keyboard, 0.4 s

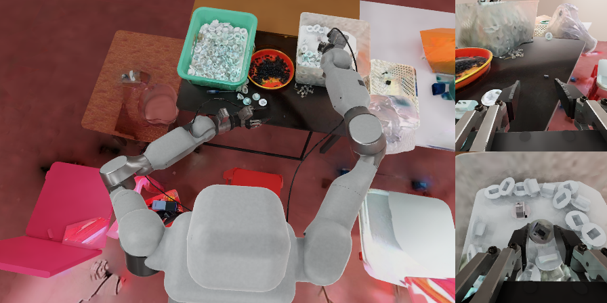R 449 1014 868, 21 63 75, 96 0 -27, 34. L 184 1094 572, 89 27 36, 37 0 -93, 46. Camera 1139, 1 94 34, 100 -1 0

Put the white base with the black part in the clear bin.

R> d1 f11 w4 x34
